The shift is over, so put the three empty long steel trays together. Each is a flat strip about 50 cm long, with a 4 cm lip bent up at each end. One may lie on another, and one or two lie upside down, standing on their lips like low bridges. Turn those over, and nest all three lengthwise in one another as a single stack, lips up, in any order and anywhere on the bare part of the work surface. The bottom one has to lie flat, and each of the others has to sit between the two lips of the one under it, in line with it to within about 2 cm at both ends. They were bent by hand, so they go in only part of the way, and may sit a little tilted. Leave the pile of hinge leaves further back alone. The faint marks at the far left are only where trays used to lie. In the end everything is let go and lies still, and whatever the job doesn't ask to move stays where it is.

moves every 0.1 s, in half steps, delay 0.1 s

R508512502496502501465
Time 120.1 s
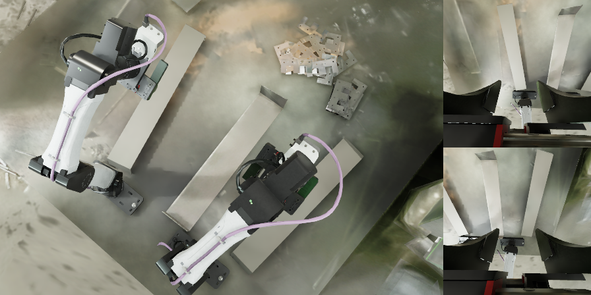C578 R530756282529587539580501440087 L447756350530587540578501438087

R515524504491504502465
R528550510482510503479
R539570515476514504500
R537562515479512502500
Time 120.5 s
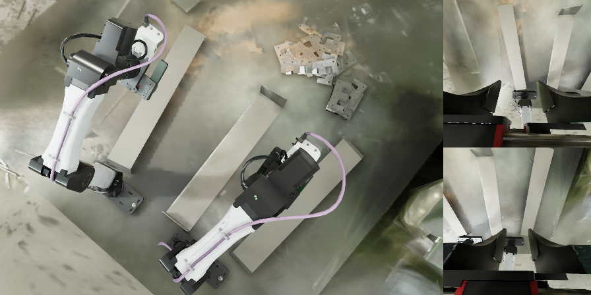C578 R532760283528590534579499438052 L447756350530587540578501438087

R540564513478514498500
R541564509476516495500
R539570509474516497500
R540578507472518496500
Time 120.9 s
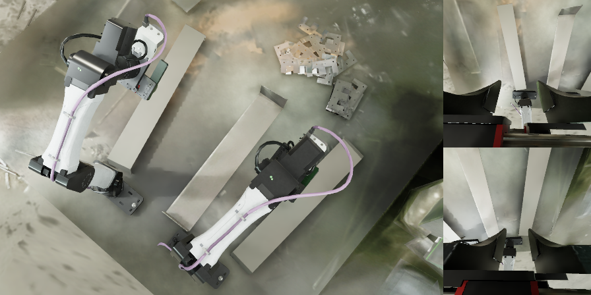C578 R537770285527593523576494436052 L447756350530587540578501438087

R538582504470518496500
R537584502469518493500
R529558502477514494500
R525560499476514491500
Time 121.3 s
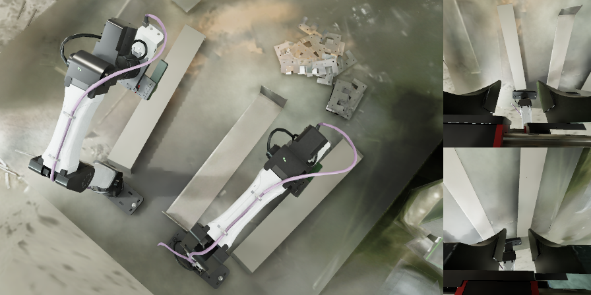C578 R542785286527596505572483432052 L447756350530587540578501438087

R522564494472512490500
R521580491467514491500
R520592487463514490500
R521588485462512487500
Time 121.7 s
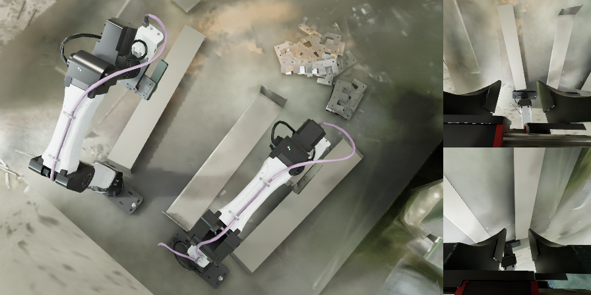C578 R545794286529595494569475432052 L447756350530587540578501438087

R517574484466510486500
R517560484471508486500
R513548483473508486500
R509538482477508487500
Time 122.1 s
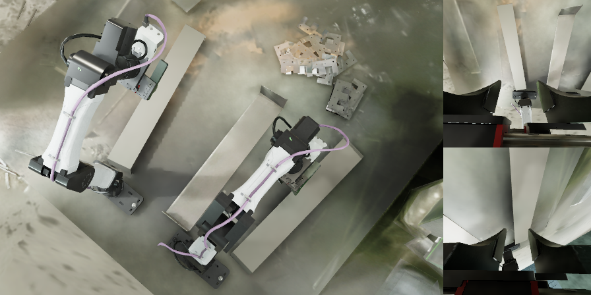C578 R547808285532592477565461435052 L447756350530587540578501438087

R505532483478506490500
R501528482479504492500
R500522484483504493500
R499520483483504495500
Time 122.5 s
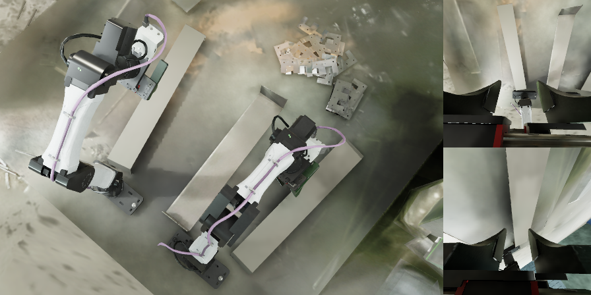C578 R548813285535589470562454436052 L447756350530587540578501438087

R499520483483502495500
R497520482483502495500
R497522481483502495500
R497516482485502496500
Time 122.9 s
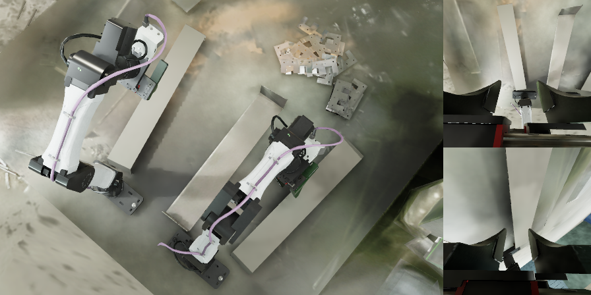C578 R548816284537587467561451438052 L447756350530587540578501438087

R498510485486502498500
R496506486488502499500
R496504486488502499500
R496502486488500499500
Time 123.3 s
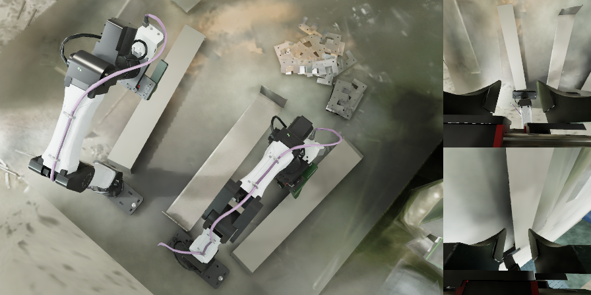C578 R548817284537586465560449438052 L447756350530587540578501438087

R496502486488500499500
R496502486490500499500
R495500488491502502500
R495500488493502502500
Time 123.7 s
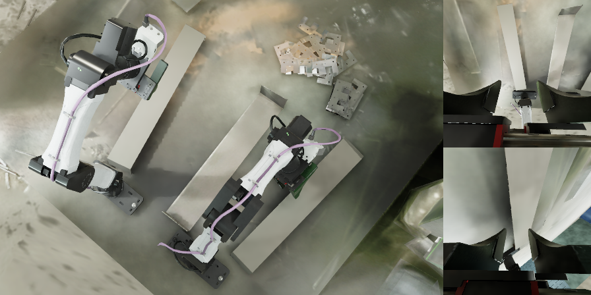C578 R549817283539585463559447439052 L447756350530587540578501438087

R494498490
R495496495
R497496497
hold
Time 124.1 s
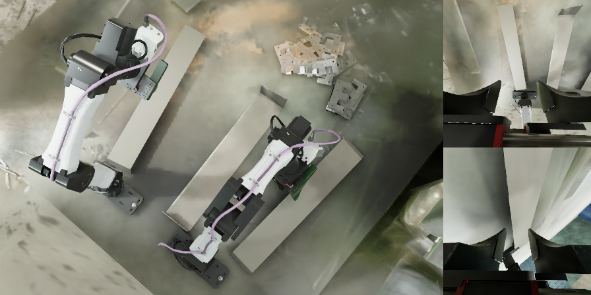C578 R548818282538584461559445440052 L447756350530587540578501438087

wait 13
R504504499501500498500
R507510496499498496500
R514522487496498493500
R519532483493498490500
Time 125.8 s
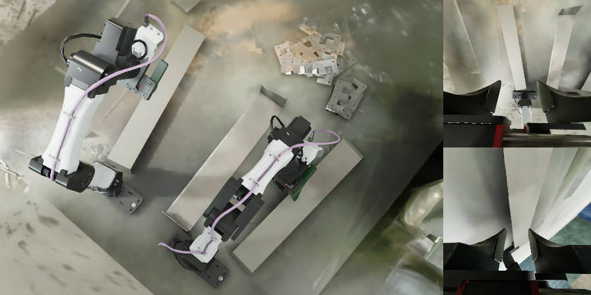C578 R548818282538584460559445441052 L447756350530587540578501438087

R520532481492500492500
R521532483492498492500
R521532483492498492500
R518534480491498493500
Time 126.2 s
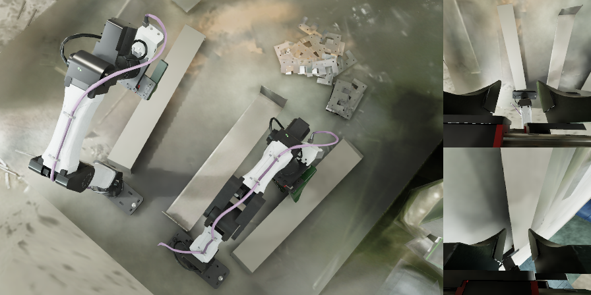C578 R549820281541581459557442442052 L447756350530587540578501438087

R520532481491498495500
R517528482491498495500
R517528482491498495500
R516528480491498495500
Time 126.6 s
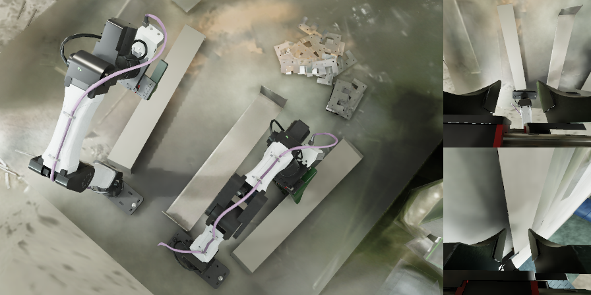C578 R551823280543579457555439443052 L447756350530587540578501438087

R514528479491498495500
R512522480492500498500
R511518484494500498500
R510516486
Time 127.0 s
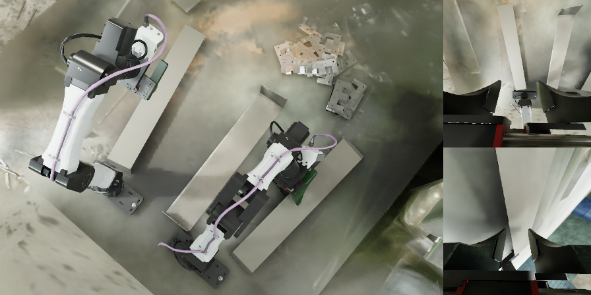C578 R551824279544578456555437444052 L447756350530587540578501438087

R510516488
R508516488
R506514487
R502508492
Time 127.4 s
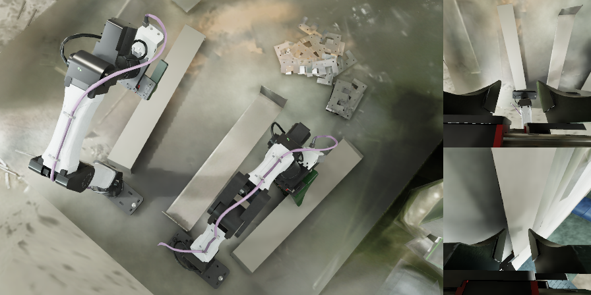C578 R552826278545577455554437445052 L447756350530587540578501438087

R503502497
hold
hold
hold
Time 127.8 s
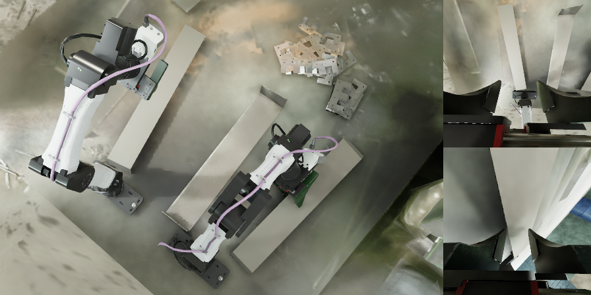C578 R553826277545577455554436445052 L447756350530587540578501438087

hold
R499496498499500502490
R501494496500500500490
R504486495500500500483
R504478493500500500488
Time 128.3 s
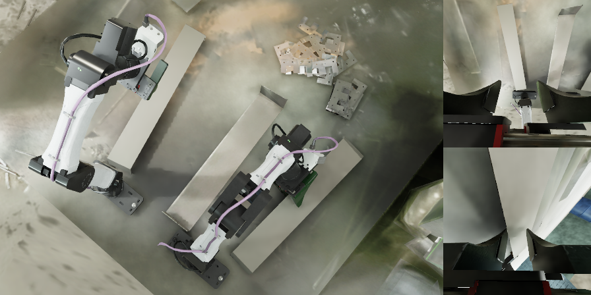C578 R553826277545577454554436446043 L447756350530587540578501438087

R508472492500500500484
R512462487498500499490
R518454480499500498487
R523446475499500498487
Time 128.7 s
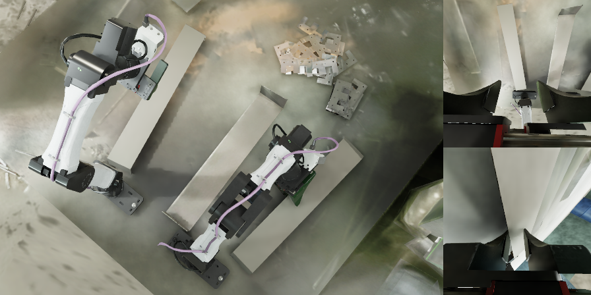C578 R553826277544577455555437445029 L447756350530587540578501438087

R530444469499500498482
R534446466498500499486
R535452464498500499486
R534460466500500500490
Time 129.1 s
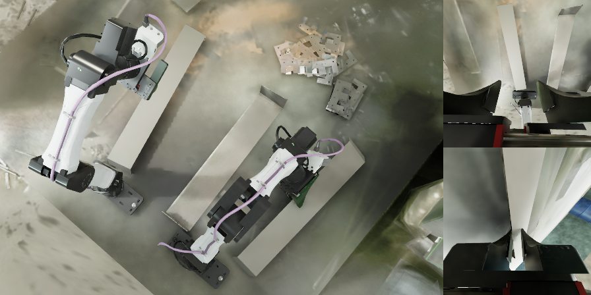C578 R555822274545577455555436446017 L447756350530587540578501438087

R528470473502500501486
R519480483503498503490
R507488496507498504500
R495494509510496507500
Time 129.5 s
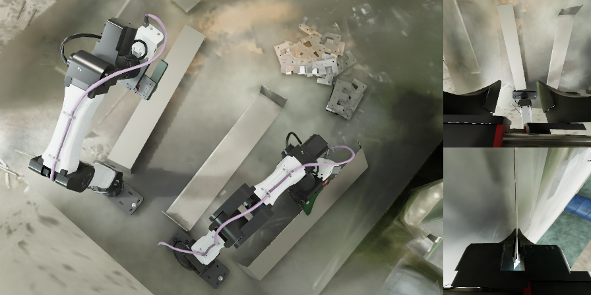C578 R561818268547573450552432448002 L447756350530587540578501438087

R495494509510496507500
R495494511510498507500
R495490511510496507499
R495484511510496507499
R497466520512496508499
R496450528514496510499
R498428553518496511499
R500406575518494509499
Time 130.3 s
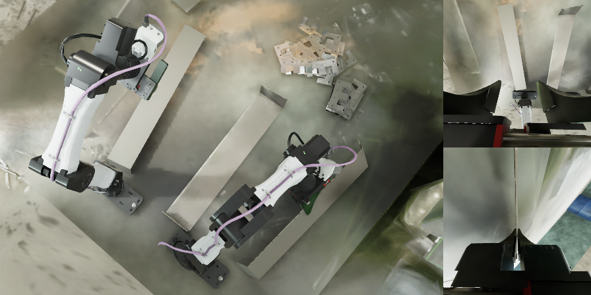C578 R561817269543577453554436445002 L447756350530587540578501438087

R499388599521494508499
R490380611523494506499
R472394600524496511499
R456410583523498513499
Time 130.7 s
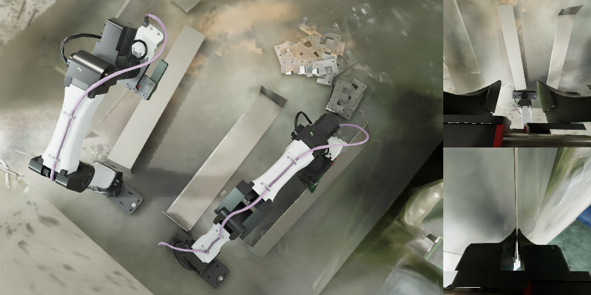C578 R563808283540584464559447440002 L447756350530587540578501438087

R449424563520498516499
R443432557523498521499
R439432562529496523499
R449438550527498516499
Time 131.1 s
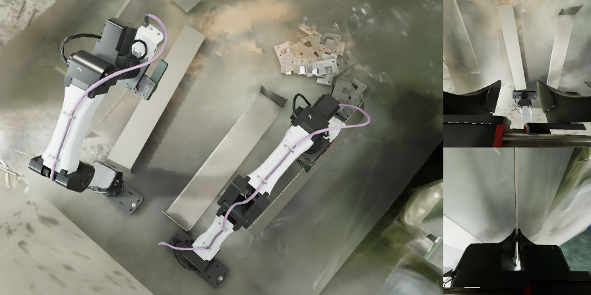C578 R558801299531592478566462435002 L447756350530587540578501438087

R442440552531496517499
R435444554533496522499
R424444558538494529499
R416444564543494533499
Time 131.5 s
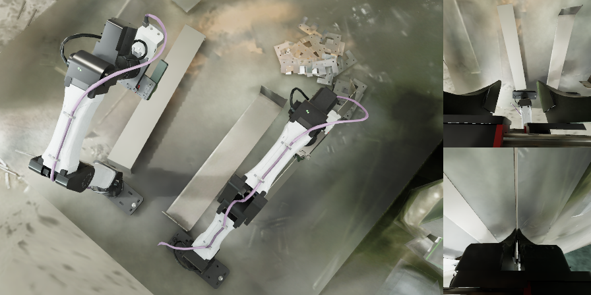C578 R552799306521597489571477433002 L447756350530587540578501438087

R410444560546492538499
R406442555547492540499
R406440546548492543499
R404436538548492543499
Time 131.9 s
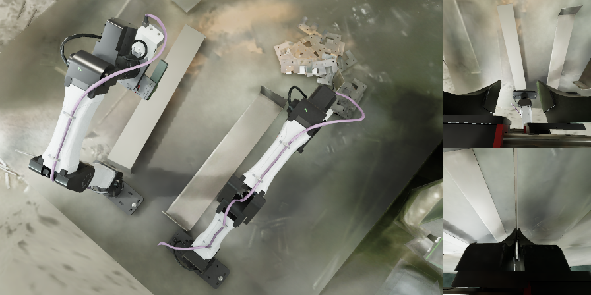C578 R543800312504600503575499433002 L447756350530587540578501438087

R402432531550492543499
R403416533557492543499
R412408533561492542499
R416408533563494543499
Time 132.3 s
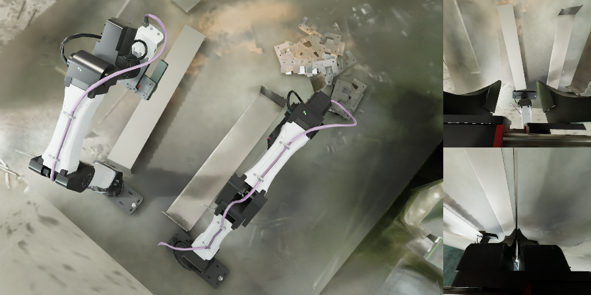C578 R532803313481598511574521436002 L447756350530587540578501438087

R416414526562496544499
R410420525563496549499
R411420523563496551499
R414418526565496551499
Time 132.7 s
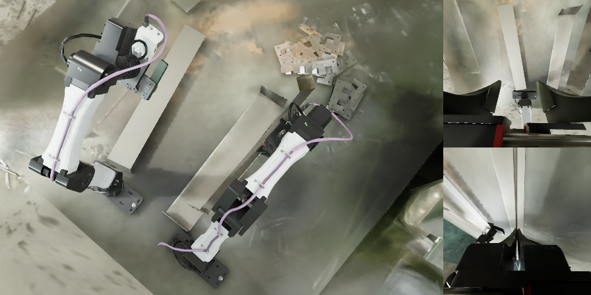C578 R525804312465591522569541440002 L447756350530587540578501438087

R416418524566498552499
R419416523566500552499
R420416519566502554499
R426412521565504551499
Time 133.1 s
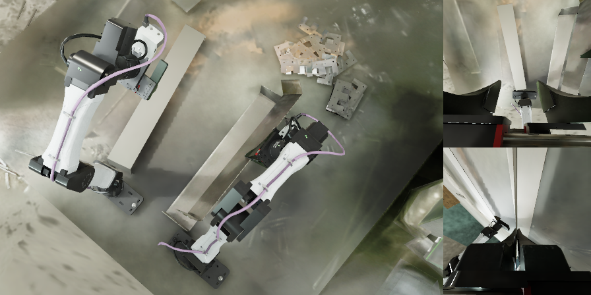C578 R516809309446577533558563449002 L447756350530587540578501438087

R435410523561504548499
R441406525556506545499
R450402530553508542499
R455404529549510541499
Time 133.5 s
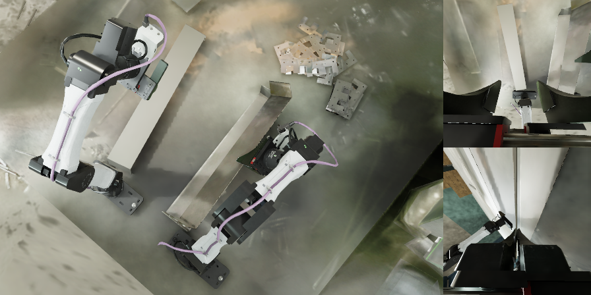C578 R510811307435565540551576459002 L447756350530587540578501438087

R457406527545512540499
R459410526541514540499
R459412526538514542499
R463412527536514543499
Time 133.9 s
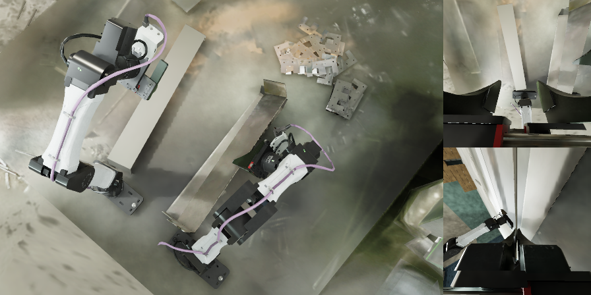C578 R507812305431557543547582467002 L447756350530587540578501438087

R467410530532516540499
R470410531526518541499
R471412529522518541499
R473412530520518539499
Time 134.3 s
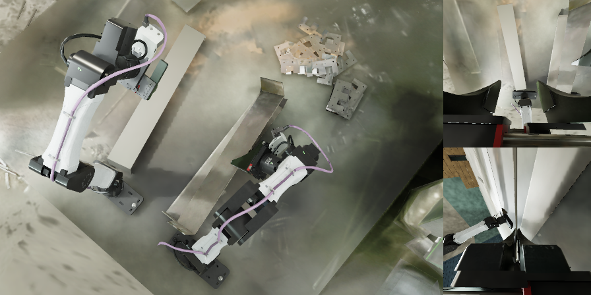C578 R506812305429554546547584473002 L447756350530587540578501438087

R473412530518518540499
R473412530518520540499
R474414528516518540499
R476418527514518537499
